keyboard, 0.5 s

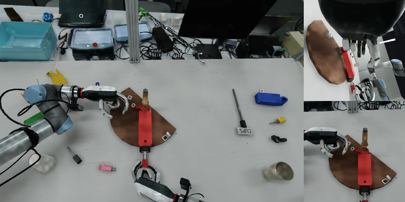R 12 811 127, -5 67 74, -100 0 -7, 26, tips -29 115 188, -30 155 190, -52 159 185, -19 106 114, -62 116 85. L -120 687 341, 51 -37 -78, -85 -7 -52, 60, tips -66 -93 182, -64 -171 185, -84 -159 173, -37 -102 119, -79 -117 77. Camera 844, 4 86 50, 100 -5 0

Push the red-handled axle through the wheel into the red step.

R> w4 x26 L> x1
